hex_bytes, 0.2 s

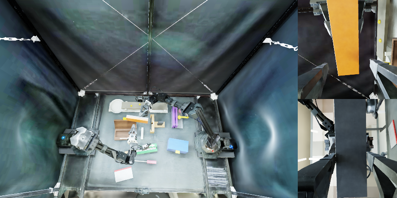R -47 1038 368, -62 -8 -78, -1 100 -9, 46. L -85 1032 290, 14 10 99, -4 99 -9, 62. Camera 1239, 1 90 44, 100 -2 0

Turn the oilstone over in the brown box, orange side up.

8018027FB800800800FFF80380581F800800800000
